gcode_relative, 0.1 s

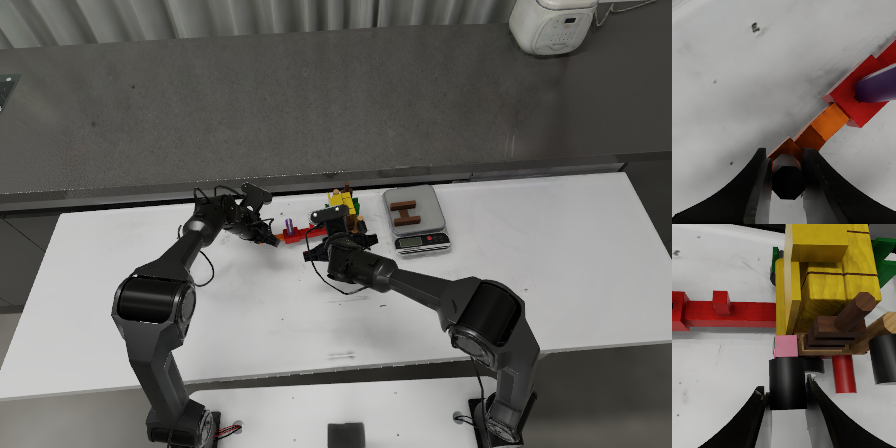R 368 -4 112, 61 3 -79, 19 -97 11, 18. L 426 184 69, 31 -22 -93, -57 -82 0, 16. Camera -98 10 933, 53 -1 -85, -5 -100 -2

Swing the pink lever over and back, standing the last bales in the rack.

T1 G91 G1 X-1.4 Y6.7 Z-3.7 A0.0 B0.0 C0.0 S0.0
T2 G91 G1 X0.0 Y0.0 Z0.0 A0.0 B0.0 C0.0 S0.0
